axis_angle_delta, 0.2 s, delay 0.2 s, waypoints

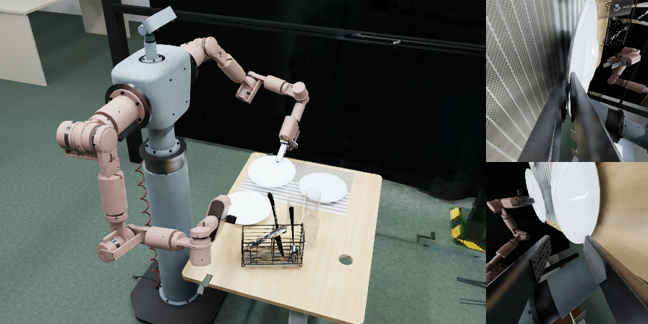R 313 -126 84, -11 88 -47, -14 -48 -86, 44. L 398 291 59, -8 -84 -54, -5 -54 84, 3. Camera 784 -1241 1123, -28 78 -56, 94 34 0

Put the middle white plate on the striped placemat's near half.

right position: 0.0 0.1 0.0; rotation: -0.02 -0.66 -0.75 0.5; gripper: 4.5
left position: -0.3 2.6 0.1; rotation: 0.49 -0.19 0.85 1.5; gripper: 0.0
